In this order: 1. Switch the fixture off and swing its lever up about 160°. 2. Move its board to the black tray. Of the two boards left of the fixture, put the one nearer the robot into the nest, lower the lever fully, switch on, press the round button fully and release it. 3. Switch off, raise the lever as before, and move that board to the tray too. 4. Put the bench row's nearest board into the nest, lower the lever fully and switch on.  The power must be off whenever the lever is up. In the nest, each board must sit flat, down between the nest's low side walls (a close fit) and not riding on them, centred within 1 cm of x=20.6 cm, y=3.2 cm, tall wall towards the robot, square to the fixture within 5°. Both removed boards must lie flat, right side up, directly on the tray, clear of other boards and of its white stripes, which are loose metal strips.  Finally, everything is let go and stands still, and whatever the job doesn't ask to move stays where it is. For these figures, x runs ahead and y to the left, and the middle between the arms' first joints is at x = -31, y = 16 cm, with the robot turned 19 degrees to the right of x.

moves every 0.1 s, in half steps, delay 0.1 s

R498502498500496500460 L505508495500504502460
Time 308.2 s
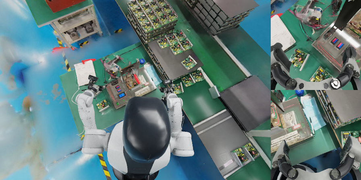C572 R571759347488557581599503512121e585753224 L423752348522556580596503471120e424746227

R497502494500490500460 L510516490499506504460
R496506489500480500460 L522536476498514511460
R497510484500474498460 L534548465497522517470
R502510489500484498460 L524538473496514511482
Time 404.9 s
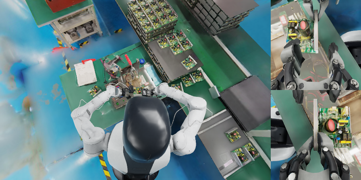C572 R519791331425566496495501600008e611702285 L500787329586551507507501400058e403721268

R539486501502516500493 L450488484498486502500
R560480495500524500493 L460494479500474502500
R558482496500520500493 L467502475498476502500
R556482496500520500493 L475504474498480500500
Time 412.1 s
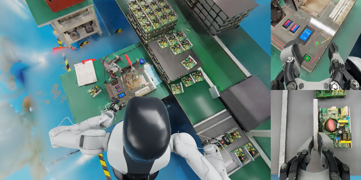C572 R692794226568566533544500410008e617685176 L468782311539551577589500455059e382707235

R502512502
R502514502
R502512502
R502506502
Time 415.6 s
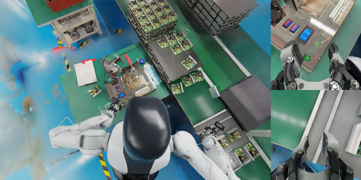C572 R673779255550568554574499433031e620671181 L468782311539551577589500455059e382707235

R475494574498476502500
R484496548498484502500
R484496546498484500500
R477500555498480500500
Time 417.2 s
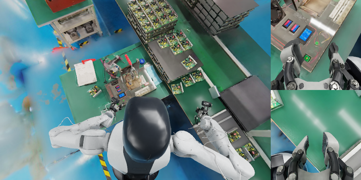C572 R654779299517572567597499476031e635677203 L468782311539551577589500455059e382707235

R463504568498480500500e519510551
R478502545500488500500e513504536
R475506539498488500500
R468510548496486501500
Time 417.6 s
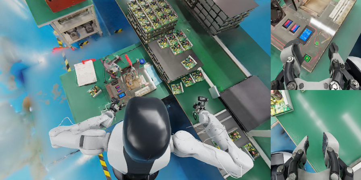C572 R648780310510573568599499486031e638679210 L468782311539551577589500455059e382707235

R459508564498482500500
R475504543500488500500
R475504541498490500500
R468506550498486498500
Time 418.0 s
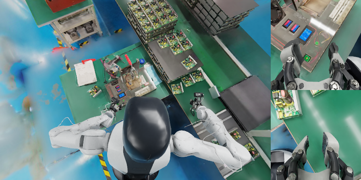C572 R642781319504574568600500495031e640682217 L468782311539551577589500455059e382707235

R459504566500482500500
R473504543498490500500
R480504536498492500500
R480504534500492500500
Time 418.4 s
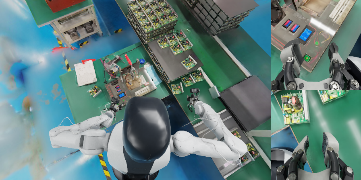C572 R636782329497575566600500504031e641686225 L468782311539551577589500455059e382707235

R478502536500490500500
R483504528498492500500
R488502524
R491502518500496500500
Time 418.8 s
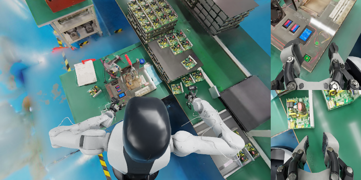C572 R632783335493575566600500510031e641688230 L468782311539551577589500455059e382707235

R494500511
R497500509
R494500511500498498500
R494500513500496498500
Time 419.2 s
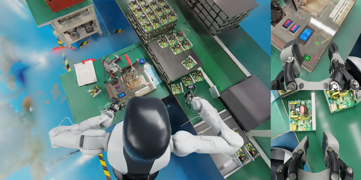C572 R630783337492575565599500512031e641688232 L468782311539551577589500455059e382707235

R492500514
R496502511500498500500
R497500507
hold
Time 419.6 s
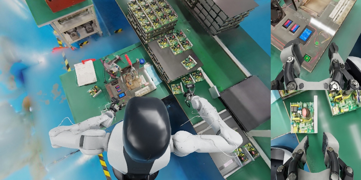C572 R628784339491575565599500514031e640689234 L468782311539551577589500455059e382707235

hold
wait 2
R501508506
R500518510
R497536517
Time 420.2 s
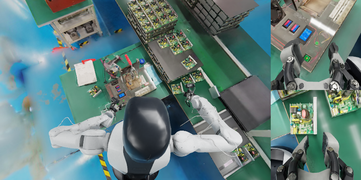C572 R629784340491575566599499514031e640690236 L468782311539551577589500455059e382707235

R495546519
R495540515
R496534513
R500530510
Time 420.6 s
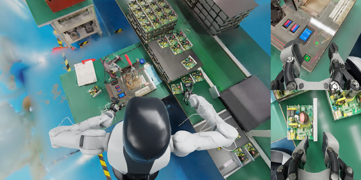C572 R628791345491575566599500514031e639693242 L468782311539551577589500455059e382707235

R499528508
R499522504
R498520502
R498514502
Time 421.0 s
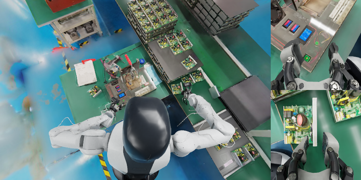C572 R628795347491575566599499514031e638695246 L468782311539551576589500455059e382707235

R498514502
R498514502
R498516502
R500514502
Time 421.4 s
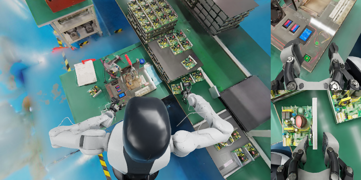C572 R628797348491575566599499514031e637696248 L468782311539551576589500455059e382707235

R500510500
R499506496
R499504496
R499504496
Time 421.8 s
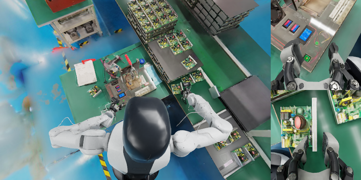C572 R628798349491575565599499514031e637697249 L468782311539551576589500455059e382707235

R499504496
R499504496
R499504496
R499504496
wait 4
R500500500500502500468
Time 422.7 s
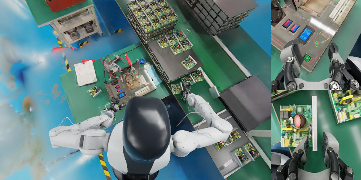C572 R627798348491575565599500514031e637697249 L468782311539551576589500455059e382707235

R500500500500502500468
R500500500500500500480
R500498500500500500493
R500498500500500500493
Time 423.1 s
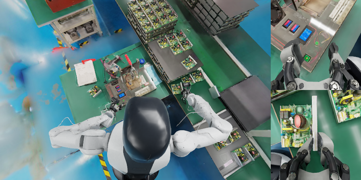C572 R627798348492575565599500513008e637696248 L468782311539551576589500455059e382707235

R500500500500500500493
R501488494
R501478486
R494452467
R486432454
R458444461502498502493
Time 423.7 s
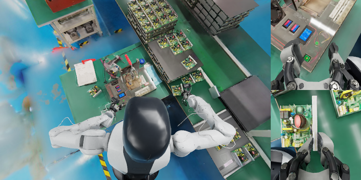C572 R626794342492576564599500513008e639694243 L468782311539551576589500455059e382707235

R439466474502496502493
R425478481502494502493
R457484489
R458492491502496500493
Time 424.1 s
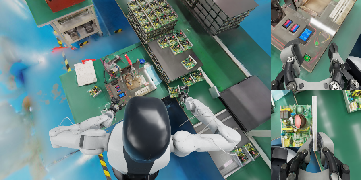C572 R615788336490576564599500515008e640691237 L468782311539551576589500455059e382707235

R445494489502496500493
R422496486502494502493
R446496493
R446498495500496502493
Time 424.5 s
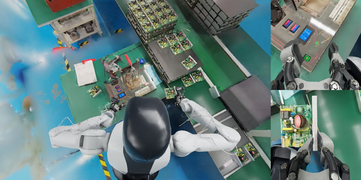C572 R603788333488576564598500518008e640691238 L468782311539551576589500455059e382707235

R440496494502496500493
R419498488500494502493
R446498493
R447498497
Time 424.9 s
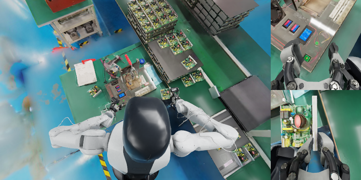C572 R593788331487576564598500519008e639693241 L468782311539551576589500455059e382707235

R439498499502502500493
R414498495
R443496498e491526520
R445496502502504502493e488530523
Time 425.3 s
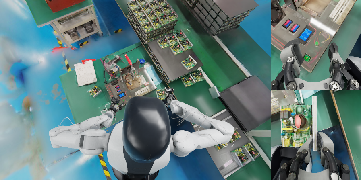C572 R582788330488576564598500518008e638696247 L468782311539551576589500455059e382707235

R440500505502510500493
R411500502500504502493
R440496505
R445494508502506502493
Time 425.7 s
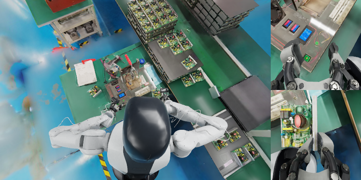C572 R571789329492576564599500513008e634703254 L468782311539551576589500455059e382707235

R439496511502512500493
R417498513501506508493
R449498511501502508493e480536512
R485496509e493518495
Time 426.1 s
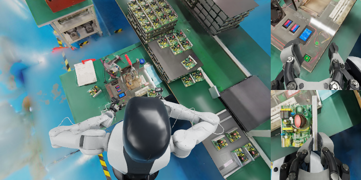C572 R558789331493576565600502508008e628709260 L468782311539551576589500455059e382707235

R501498504
R503496506
R503494506
R501494508
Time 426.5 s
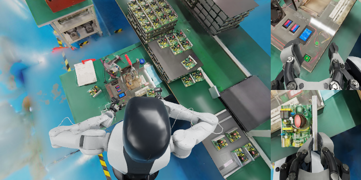C572 R558790330493576564600503508008e628711260 L468782311539551576589500455059e382707235

R501496506
R501496506
R501494506
R501494508
R501494508
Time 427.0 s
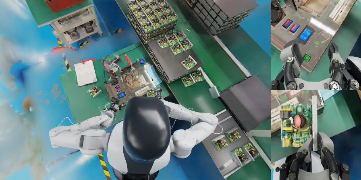C572 R558789330493576564600503508008e628712260 L468782311539551576589500455059e382707235

R501496506
R501494506
R501494506
R501494508
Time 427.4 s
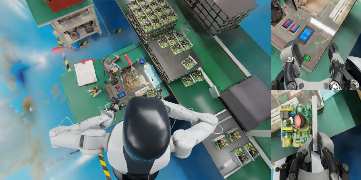C572 R558790330493576564600503508008e628712260 L468782311539551576589500455059e382707235

R501494506
R489496508504502499493
R477498510503500504493
R481496505502506498493
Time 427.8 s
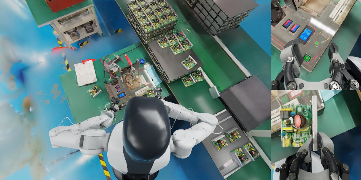C572 R557790331492576565600503508008e627714259 L468782311539551576589500455059e382707235

R463496509501512496493e422660402
R439500509501520496493e372696389
R435506501498526500493e363674407
R445514500496534499493e347650418
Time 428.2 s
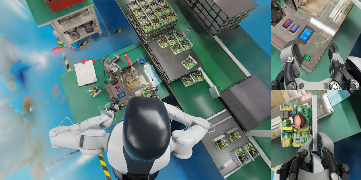C572 R547788333493574567600501510008e617730252 L468782311539551576589500455059e382707235

R441516500496534499493e338620436
R425514499496530503493e340590456
R443508498497516505493e393548470
R448504503498512502493
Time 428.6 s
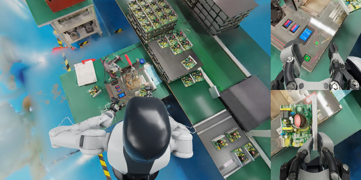C572 R534790333505575566600501492008e589750242 L468782311539551576589500455059e382707235

R449502511502514500493
R433498510502510502493e401518491
R448500505500510500493e412512485
R470514501498508500493
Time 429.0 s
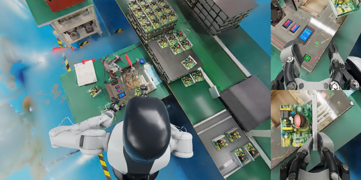C572 R525790334511574566599500484008e576754241 L468782311539551576589500455059e382707235

R482522503
R491522506e456502471
R492518503500504500493e449502464
R494516499
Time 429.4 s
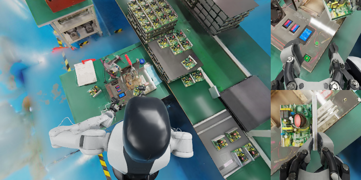C572 R521794335512574566598500482008e567755238 L468782311539551576589500455059e382707235

R496510501
R499508504e467498473
R499510504e458496467
R502516498
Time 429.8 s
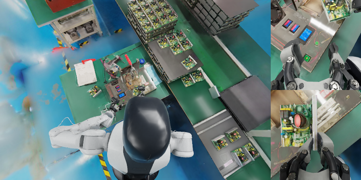C572 R520797335512575565598500481008e560754233 L468782311539551576589500455059e382707235

R504512499
R503502504e479496483
Re479496485
hold
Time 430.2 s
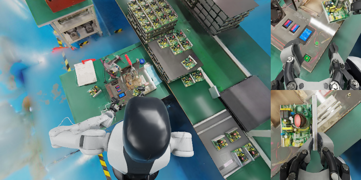C572 R521798335513575565598500481008e557754230 L468782311539551576589500455059e382707235

hold
hold
R500500502502500500525
R500498500502500500525
R499490492500500500520e478496482
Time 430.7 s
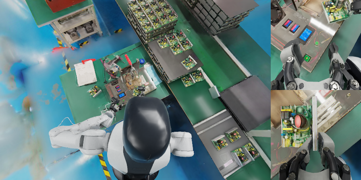C572 R521798335513574566598500480020e555754229 L468782311539551576589500455059e382707235

R498482488e475494476
R493462475
R496472480e507502495 Le500502500
R492460479
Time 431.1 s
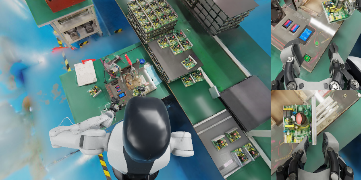C572 R520793332513574566598500480031e553753225 L468782311539551576589500455059e382707235

R498464480
R506450479504492501500
R519448472504482501500
R525456479504486499500e516498463
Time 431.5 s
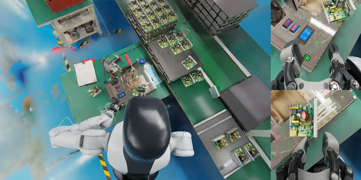C572 R521784328510574567599501484031e556753223 L468782311539551576589500455059e382707235

R537474489506480501500e534500463 L511500502500498500500
R550486495507470503500 L521500506
R571486499508468501500 L547500514500494500500
R569484502510470500500 L563502521502490500500
